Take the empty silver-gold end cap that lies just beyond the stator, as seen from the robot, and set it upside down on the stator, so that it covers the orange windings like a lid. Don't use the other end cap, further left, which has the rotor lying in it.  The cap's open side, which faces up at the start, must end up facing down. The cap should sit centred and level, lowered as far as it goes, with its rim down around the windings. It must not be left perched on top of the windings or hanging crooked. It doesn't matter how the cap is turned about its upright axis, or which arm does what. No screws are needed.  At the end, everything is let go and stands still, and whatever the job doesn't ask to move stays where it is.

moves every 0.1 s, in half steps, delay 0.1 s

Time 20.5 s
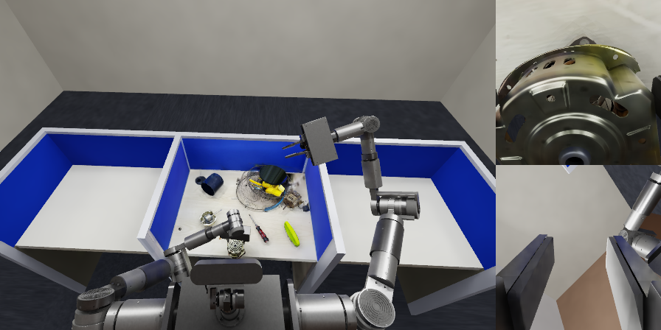C548 R531648398405527483532569435026e624690368 L484805384501600502599499486077e417758351

L500504500
L500504500
L500506500500500503490e509506492
L499506499e509506492
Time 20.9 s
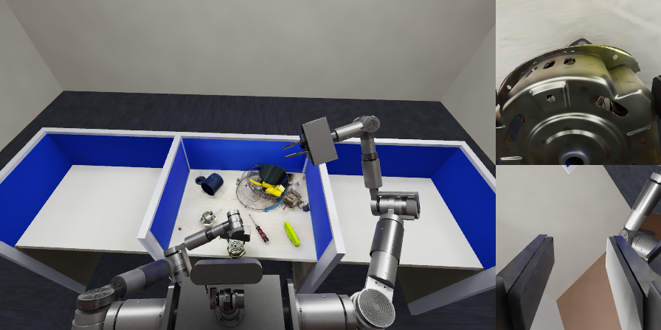C548 R531648398405527483532569435026e624690368 L484806384501600502599500486077e417758350

L502504496
L501504499
L500504500
L500506500
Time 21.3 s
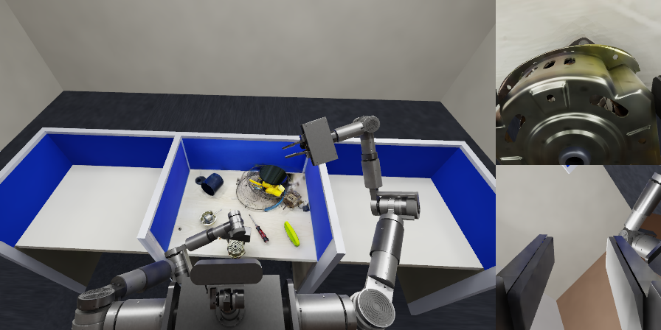C548 R531648398405527483532569435026e624690368 L484807384500600502599501486077e418759350

L500506500
L499504499500500503490
L500504500
L500504500
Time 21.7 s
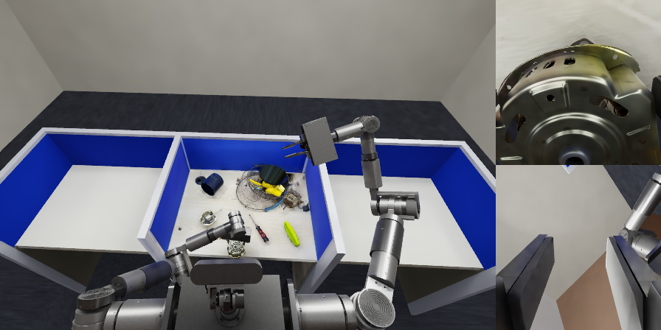C548 R531648398405527483532569435026e624690368 L484808384499600502599501486077e418759349

L500504500
L500506500
L500506500
L500504500501500501490
